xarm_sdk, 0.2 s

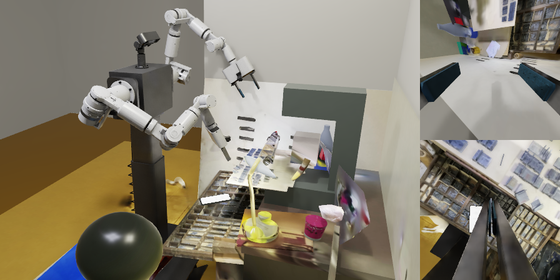R 452 -4 33, 40 18 -90, 55 -83 8, 1. L 460 380 288, 56 -3 -83, -83 2 -56, 94. Camera 939 -1617 742, -32 88 -34, 94 34 0
right.set_servo_cartesian([452.3, -3.5, 33.2, 174.9, -25.8, 35.4])
right.set_gripper_position(10)
left.set_servo_cartesian([460.1, 379.7, 287.9, -145.9, -0.8, -91.9])
left.set_gripper_position(850)

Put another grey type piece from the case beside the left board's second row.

right.set_servo_cartesian([499.7, 22.9, 44.3, 177.8, -29.9, 25.4])
right.set_gripper_position(0)
